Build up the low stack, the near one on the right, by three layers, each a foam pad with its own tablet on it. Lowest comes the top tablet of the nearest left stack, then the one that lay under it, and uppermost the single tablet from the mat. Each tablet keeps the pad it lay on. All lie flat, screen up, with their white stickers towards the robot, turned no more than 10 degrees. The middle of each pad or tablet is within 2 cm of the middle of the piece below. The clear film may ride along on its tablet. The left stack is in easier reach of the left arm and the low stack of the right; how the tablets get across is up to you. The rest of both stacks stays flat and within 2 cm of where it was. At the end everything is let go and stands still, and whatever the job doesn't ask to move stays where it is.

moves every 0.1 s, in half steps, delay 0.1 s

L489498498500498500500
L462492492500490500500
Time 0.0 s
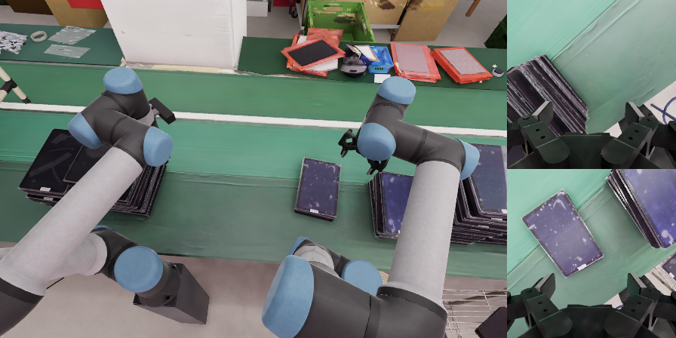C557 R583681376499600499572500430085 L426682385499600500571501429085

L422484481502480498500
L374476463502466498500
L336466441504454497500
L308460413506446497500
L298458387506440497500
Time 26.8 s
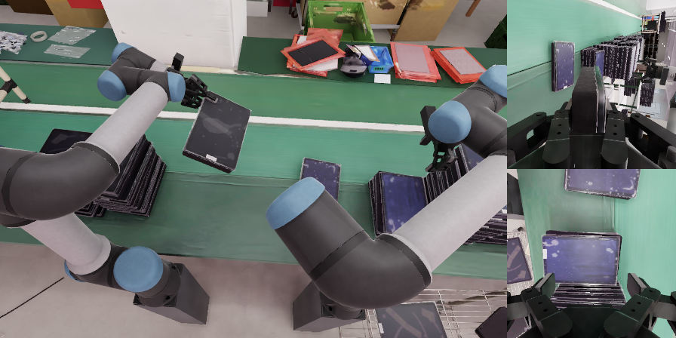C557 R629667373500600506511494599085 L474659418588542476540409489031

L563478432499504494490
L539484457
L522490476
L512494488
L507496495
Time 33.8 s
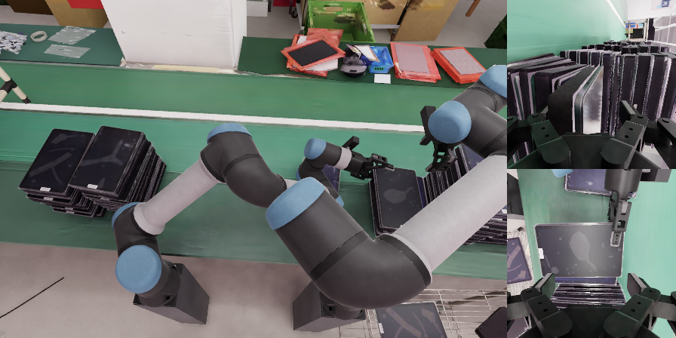C557 R629667373500600506511494599085 L625717390594530483528405491076

L477520494500500500509
L468514489
L459510487
L455504484
L452498482
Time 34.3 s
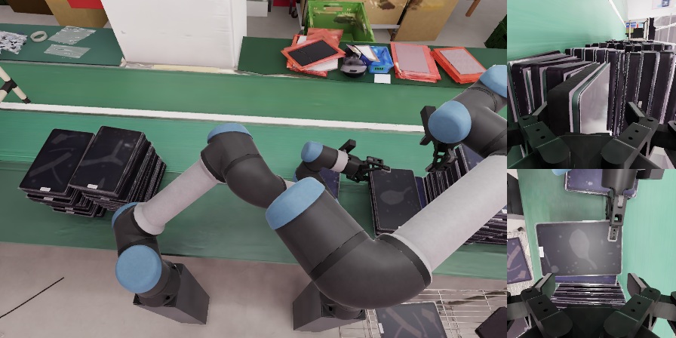C557 R629667373500600506511494599085 L621720388594529483528405491085

L450496482
L455494477497504507500
L461492474494510513500
L470492467488522522500
L475492460483530531500
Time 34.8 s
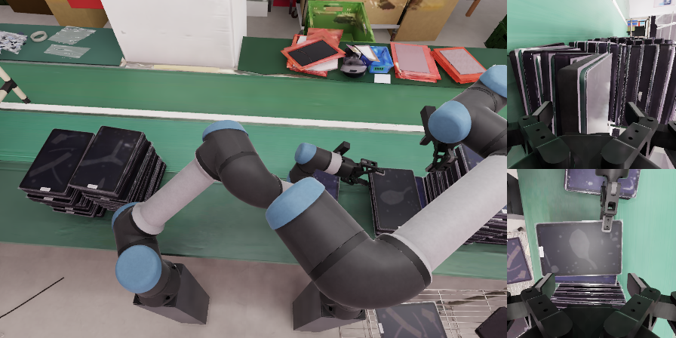C557 R629667373500600506511494599085 L615719385593532480531405491085

L480490455480538538500
L482490452479542542500
L484486452477544543500
L486484452477544543500
L486482452475544543500
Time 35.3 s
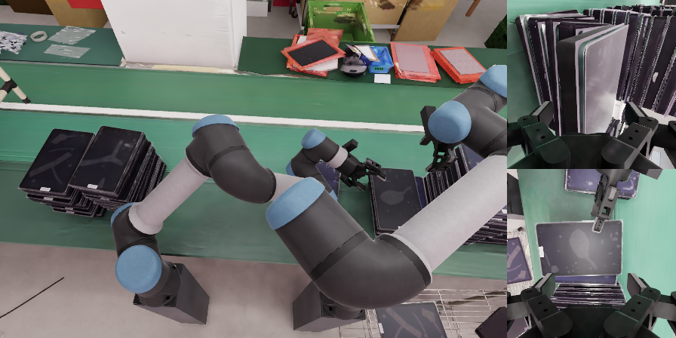C557 R629667373500600506511494599085 L613718378578546458548413493085

L486482452475544543500
L488484451481532532500
L489486451487522520500
L494488454492512512500
L499490458497506505500
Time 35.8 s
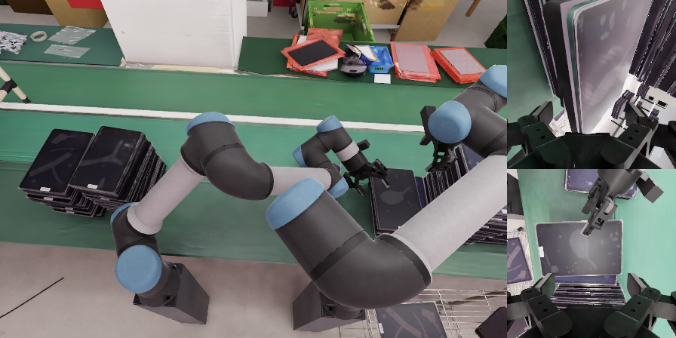C557 R629667373500600506511494599085 L612717371561553442561421491085

L509492468
L517494479
L522496486
L527496491
L530500495
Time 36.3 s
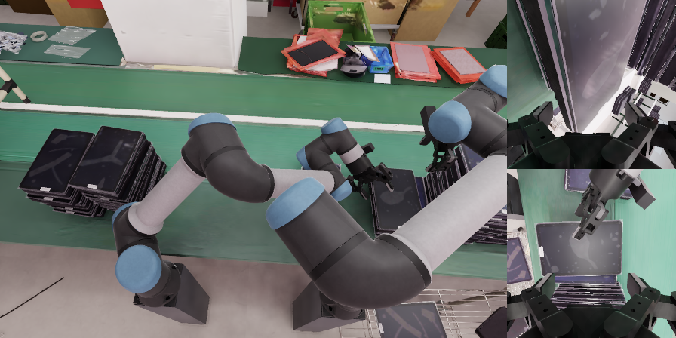C557 R629667373500600506511494599085 L614716367560553440561421491085

L530502495
L524504496
L524504496
L522506496
L522506496
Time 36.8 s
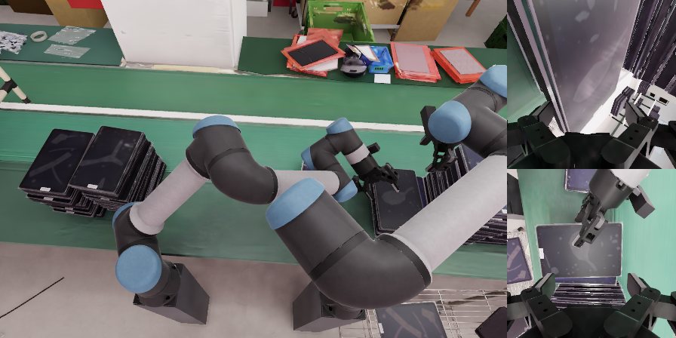C557 R629667373500600506511494599085 L619715366560553440561421491085

L516506497
L516506497
L514506498
L514506498
L514506498
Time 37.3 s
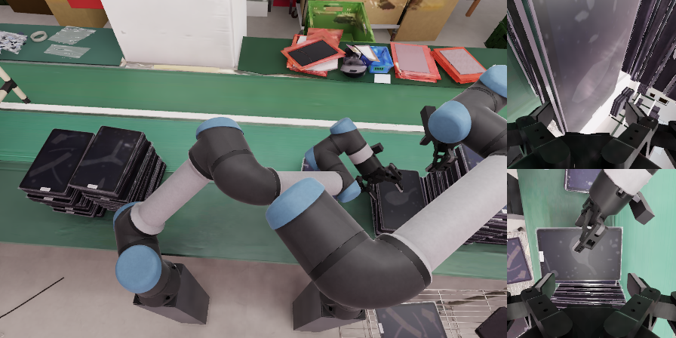C557 R629667373500600506511494599085 L621715366560553440561421491085

L512506498
L511506496
L510506496
L510508496
L510508496
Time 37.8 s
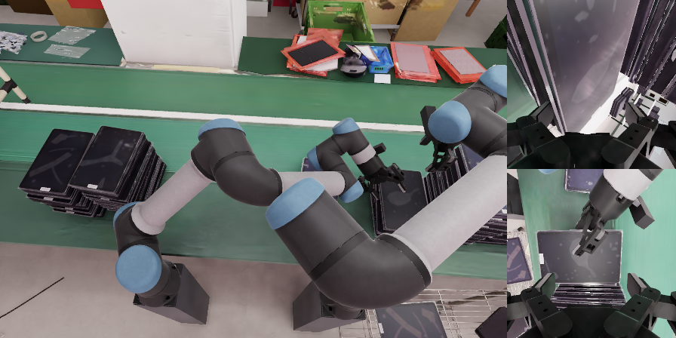C557 R629667373500600506511494599085 L623715365560553440561421491085

L508508497
L508506499
L508506499
L508506499
L506506497
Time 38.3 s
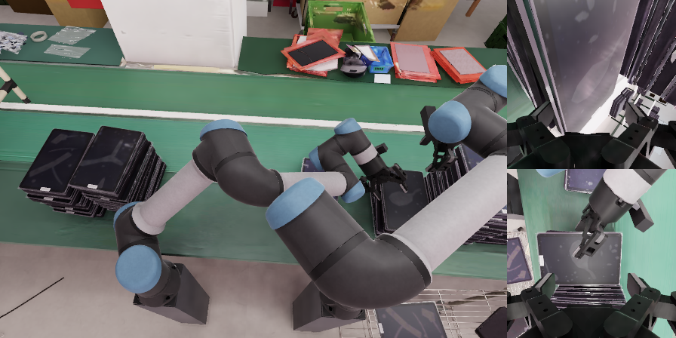C557 R629667373500600506511494599085 L625715365560553440561421491085

L506508497
L506508497
L506508497
L506506497
L506506497
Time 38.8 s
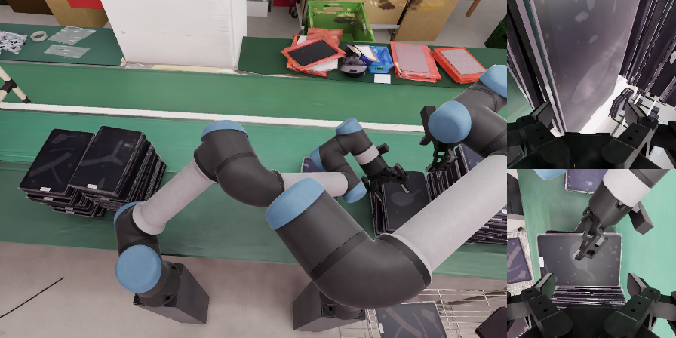C557 R629667373500600506511494599085 L626715365560553440561421491085

L504506497
L502506498
L500508500
L500508500
L500508500
L500506500
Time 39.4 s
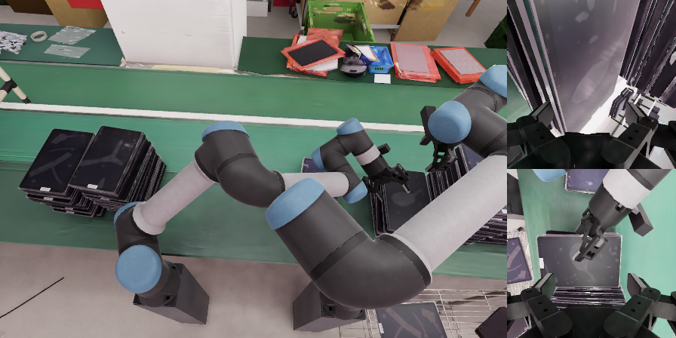C557 R629667373500600506511494599085 L626715365560553440561421491085

L500504500
hold
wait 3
L491492508
L473474529504496501500
L438446562508490501500
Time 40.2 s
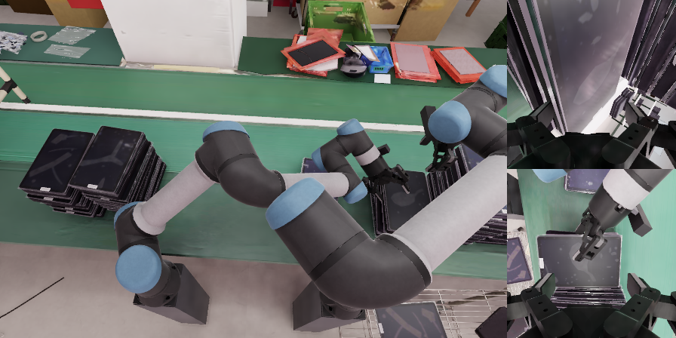C557 R629667373500600506511494599085 L626716365559554440562422491085

L393414600513484502500
L342382633519478503500
L363398613515482504500
L321384624519480505500
L275376630523476506500
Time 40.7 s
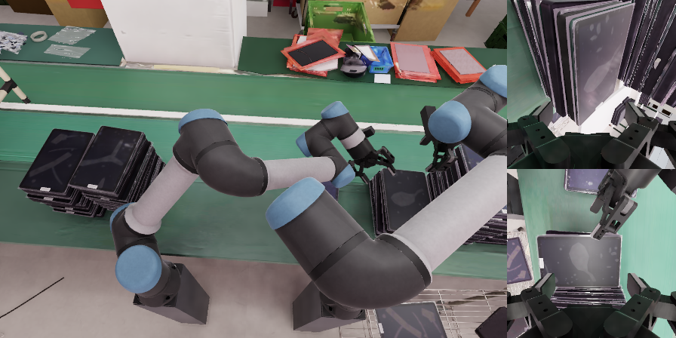C557 R629667373500600506511494599085 L609703380563559449564423491085

L309398604519480505500
L259390607522476508500
L316420575517482505500
L263414574520478509500
L316436552516484507500
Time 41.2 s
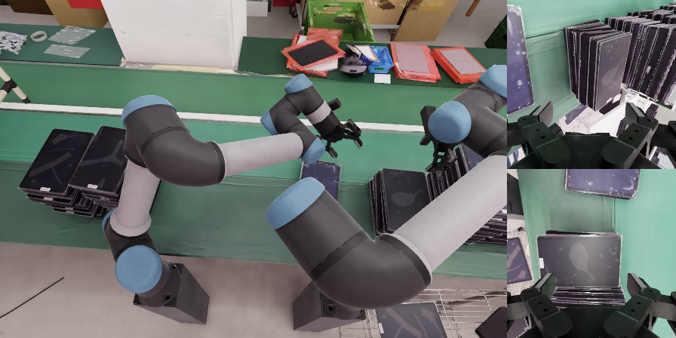C557 R629667373500600506511494599085 L581689395566565462567427490085

L259432550520480511500
L212436538522476512500
L257450526518480511500
L224458511520478513500
L295474501514484510500
